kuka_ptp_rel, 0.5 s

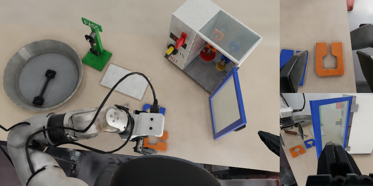R joints 27 -92 13 1 95 -47 65, 218 -216 159, 51 86 -10, 86 -51 -1, 0. L joints -47 56 -43 -43 -49 61 -27, 188 12 56, 3 -68 -74, -100 -5 1, 70. Camera 72 32 681, 34 7 -94, 19 -98 0

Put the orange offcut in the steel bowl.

L: PTP_REL {A1 0.17, A2 0.42, A3 0.03, A4 -0.02, A5 -0.09, A6 -0.37, A7 0.04}
L: GRIP(70.5)
